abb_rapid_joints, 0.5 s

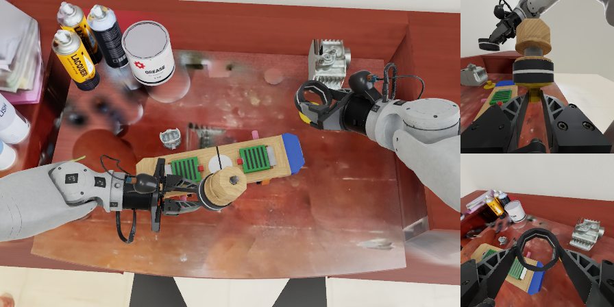R joints -122 51 100 -103 131 5 20, 536 -159 228, 57 56 -60, 55 -80 -24, 70. L joints 156 33 -115 -107 -81 -36 -38, 341 51 147, 5 -98 -21, -100 -6 1, 22. Camera 103 -12 972, 38 2 -93, 6 -100 0
T_ROB_R: MoveAbsJ [-122.3,51.2,100.2,-102.8,131.0,5.4,20.4], vmax, fine, tool0;
T_ROB_R: g_MoveTo 69.5;
T_ROB_L: MoveAbsJ [156.3,32.5,-115.3,-107.4,-80.6,-36.2,-38.1], vmax, fine, tool0;
T_ROB_L: g_MoveTo 21.9;

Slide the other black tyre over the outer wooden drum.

T_ROB_R: MoveAbsJ [-110.0,46.1,100.8,-108.8,121.2,11.3,33.6], vmax, fine, tool0;
T_ROB_R: g_MoveTo 28.3;
T_ROB_L: g_MoveTo 0.0;
